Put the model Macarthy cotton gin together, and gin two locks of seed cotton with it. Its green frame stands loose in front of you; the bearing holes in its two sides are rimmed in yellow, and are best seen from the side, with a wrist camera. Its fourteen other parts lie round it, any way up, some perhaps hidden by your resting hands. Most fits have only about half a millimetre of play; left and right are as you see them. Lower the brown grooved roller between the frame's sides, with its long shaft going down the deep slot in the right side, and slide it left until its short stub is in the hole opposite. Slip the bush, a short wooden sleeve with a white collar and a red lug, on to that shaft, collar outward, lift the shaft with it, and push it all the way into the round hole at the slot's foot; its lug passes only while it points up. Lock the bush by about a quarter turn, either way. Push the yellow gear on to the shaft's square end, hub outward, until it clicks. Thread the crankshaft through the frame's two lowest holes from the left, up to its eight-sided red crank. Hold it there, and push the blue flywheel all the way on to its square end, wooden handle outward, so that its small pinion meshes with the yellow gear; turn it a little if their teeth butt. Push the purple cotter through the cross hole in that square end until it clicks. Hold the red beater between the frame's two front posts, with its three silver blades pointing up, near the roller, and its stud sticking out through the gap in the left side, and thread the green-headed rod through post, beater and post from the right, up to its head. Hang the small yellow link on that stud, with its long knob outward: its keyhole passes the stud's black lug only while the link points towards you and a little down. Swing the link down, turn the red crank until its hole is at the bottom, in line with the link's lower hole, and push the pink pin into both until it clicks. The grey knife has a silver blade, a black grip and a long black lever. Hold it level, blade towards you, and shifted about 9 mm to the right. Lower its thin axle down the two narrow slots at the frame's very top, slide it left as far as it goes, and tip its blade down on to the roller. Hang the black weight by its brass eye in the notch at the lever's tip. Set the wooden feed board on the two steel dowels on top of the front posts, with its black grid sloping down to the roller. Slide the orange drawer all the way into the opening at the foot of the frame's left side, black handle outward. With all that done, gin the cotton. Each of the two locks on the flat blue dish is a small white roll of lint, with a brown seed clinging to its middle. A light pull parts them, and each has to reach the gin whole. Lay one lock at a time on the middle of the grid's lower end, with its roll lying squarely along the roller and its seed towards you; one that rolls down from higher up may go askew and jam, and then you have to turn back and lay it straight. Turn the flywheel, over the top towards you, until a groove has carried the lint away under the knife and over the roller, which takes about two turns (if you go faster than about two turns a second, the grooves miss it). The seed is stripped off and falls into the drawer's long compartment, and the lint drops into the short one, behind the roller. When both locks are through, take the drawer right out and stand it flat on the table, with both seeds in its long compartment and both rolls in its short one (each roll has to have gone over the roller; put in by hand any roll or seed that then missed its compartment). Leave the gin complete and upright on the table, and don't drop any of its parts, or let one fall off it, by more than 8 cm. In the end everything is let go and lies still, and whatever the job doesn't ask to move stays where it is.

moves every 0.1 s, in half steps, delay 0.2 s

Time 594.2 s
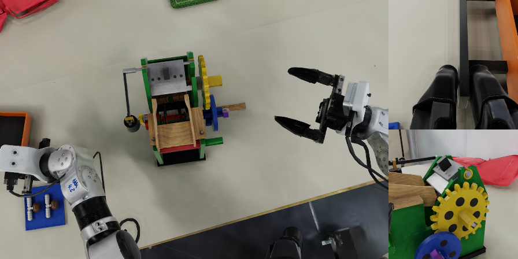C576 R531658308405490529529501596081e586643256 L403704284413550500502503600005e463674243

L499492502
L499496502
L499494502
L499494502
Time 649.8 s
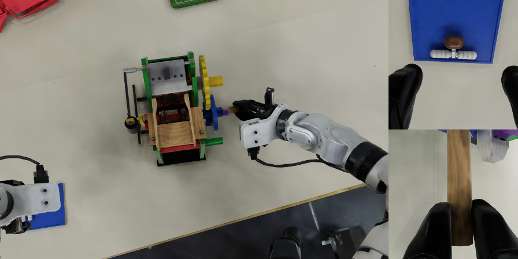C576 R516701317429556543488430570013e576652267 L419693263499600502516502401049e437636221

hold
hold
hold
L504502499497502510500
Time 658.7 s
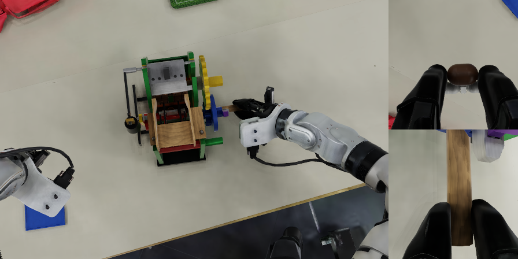C576 R516701317429555544488430570013e575652267 L428674282490596528431513428018e440630228

L573452521511544513500
L583452522511544513500e504494507
L586460518509538513500e505496510
L587466517508532509500
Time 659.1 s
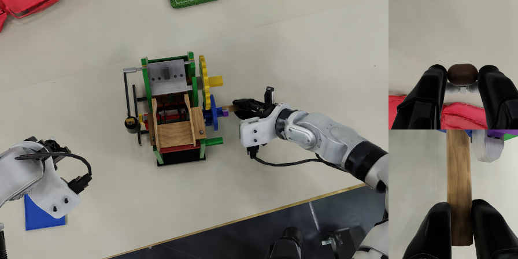C576 R516701317429555544488430570013e575652267 L440665286490593536414511450018e441627229

L586470512508530509500
L590480513505526505500
L590488513503524505500
L590492513503522505500
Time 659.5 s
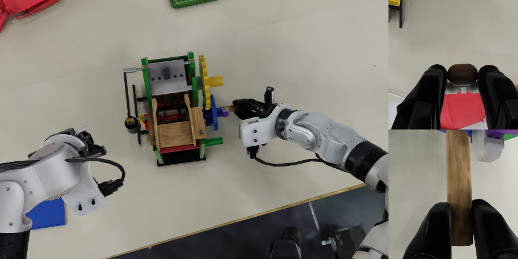C576 R516701317429555544488430570013e575652267 L453660289490590543406505467018e443626231

L566496509502516501500
L562502516502510501500
L566508525502510501500
L580510533503512503500
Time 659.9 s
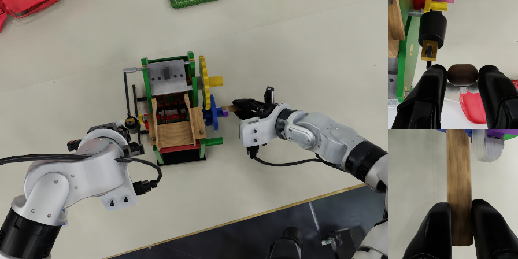C576 R516701317429555544488430570013e575652267 L465659292491589545403502476018e446625237

L552506523503508503500
L544506527504502501500
L544510529504502501500
L552514529502504501500
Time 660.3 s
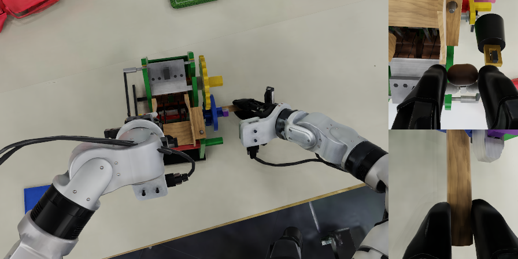C576 R516701317429555544488430570013e575652267 L477661296493588546401500483018e452625243

L537510525502502501500
L523514523
L513518520
L508520517
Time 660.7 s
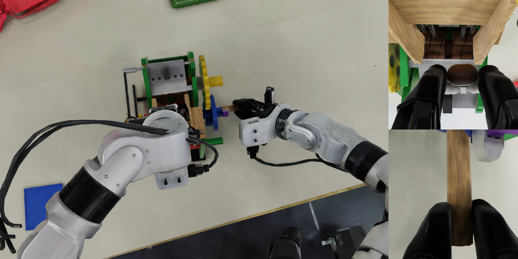C576 R516701317429555544488430570013e575652267 L485663300494588547401500487018e456626248

L505520512502498501500
L505516512
L502512507
L503512505
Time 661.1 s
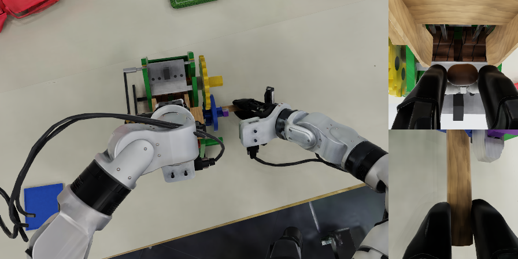C576 R516701317429555544488430570013e575652267 L487666304493587548401500486018e459627250

L498512506
L498514506
L498514506
L499510504
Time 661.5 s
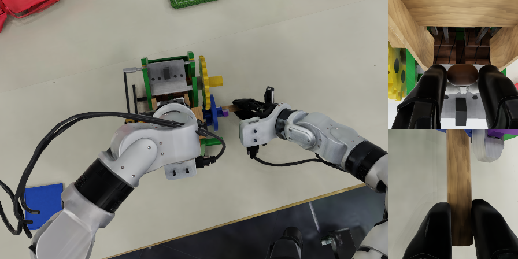C576 R516701317429555544488430570013e575652267 L487668304493587548401499487018e459628250

L499506502
L500504500
L501504498
L501504498
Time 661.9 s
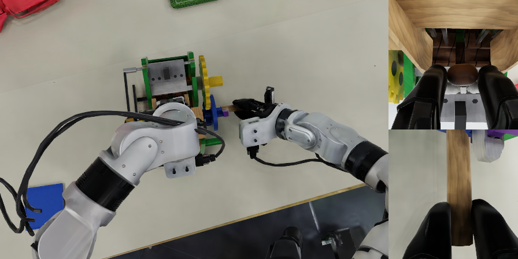C576 R516701317429555544488430570013e575652267 L487668305493587548401499486018e459628251

L501504498
hold
hold
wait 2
L499508502
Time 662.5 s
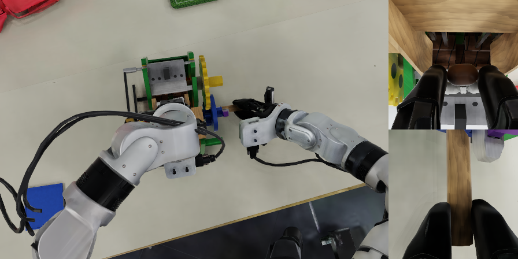C576 R516701317429555544488430570013e575652267 L487669305493587548401500486018e459629251

L498516506498502499500
L497520510
L497520510
L497520510
L497520510499500502500
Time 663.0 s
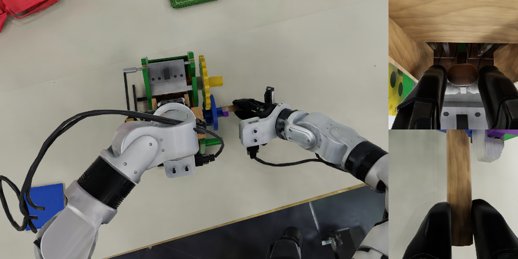C576 R516701317429555544488430570013e575652267 L487672306494588547401500487018e460630251

L497520512
L495518511
L496512507
L497508503
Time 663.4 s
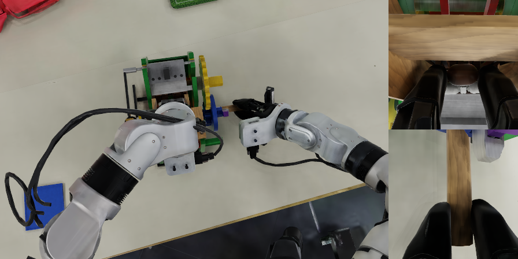C576 R516701317429555544488430570013e575652267 L487675307494588547401500487018e460632252

L498506499498500501514
L500504500498500501506
L501504498
hold
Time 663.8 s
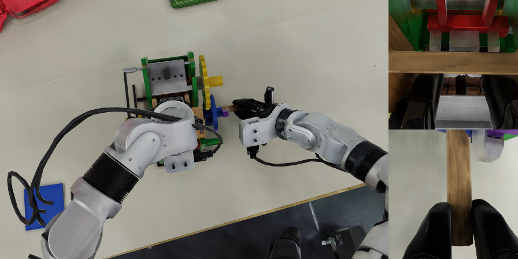C576 R516701317429555544488430570013e575652267 L486676308493588547401500487025e461632252

hold
hold
L503472482
L505444468
L509422467496494486500
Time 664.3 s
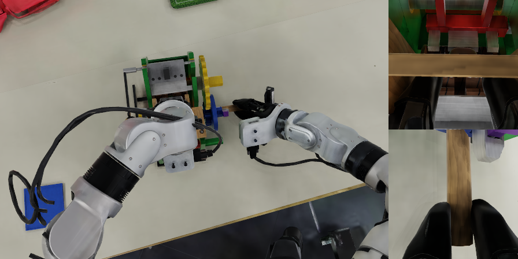C576 R516701317429555544488430570013e575652267 L486676308493588547401499487024e460631252

L510414478496484472500
L513428491492480462500
L508438502491476458500
L506448508490476455500
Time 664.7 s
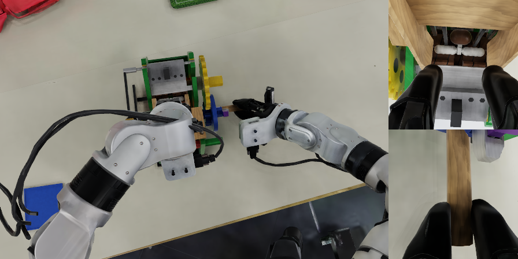C576 R516701317429555544488430570013e575652267 L487665303497590544402506482024e459627250

L508448509490478454500
L510448507491482452500
L509446505491484452500
L509448505491484452500
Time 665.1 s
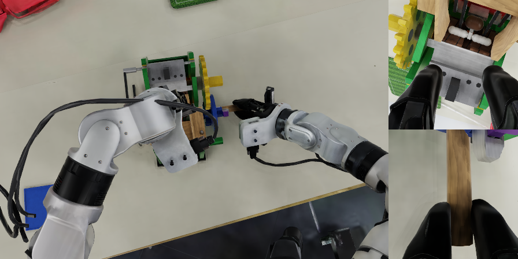C576 R516701317429555544488430570013e575652267 L487657304515591538410529466024e459626250

L505452504491486452500
L503456503492488450500
L503454503492488450500
L501454502493490450500
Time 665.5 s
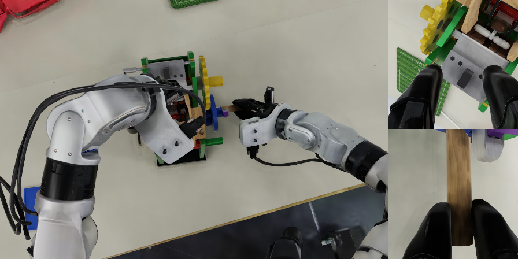C576 R516701317429555544488430570013e575652267 L487651305534587535422547458024e459627250

L501454502494490448500
L498456501496492449500
L497458503496492449500
L493458504498492449500
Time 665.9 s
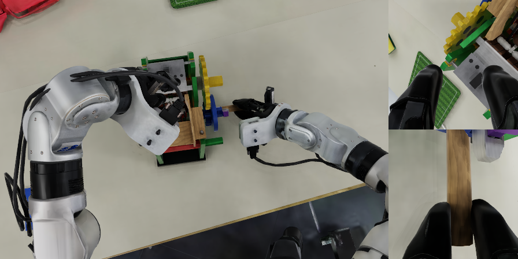C576 R516701317429555544488430570013e575652267 L487645305557575534444566449024e459629251

L493458504500492450500
L489460503500492450500
L484460504500492450500
L482464505500492450500e498514501
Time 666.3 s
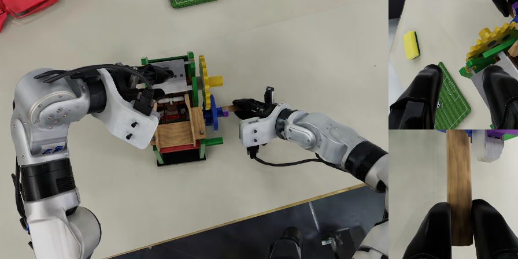C576 R516701317429555544488430570013e575652267 L485640306574557536467577445024e458632251

L480468505500494456500
L483476501500496465500
L483478501500496471500
L482482499501496475500
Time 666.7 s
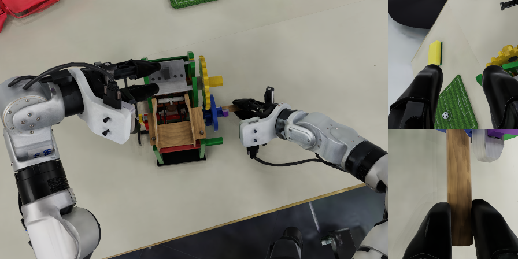C576 R516701317429555544488430570013e575652267 L482637307585537538490582443024e457635251

L484484499500496477500
L484486499500496477500
L487486501501496482500
L494486498501498488500
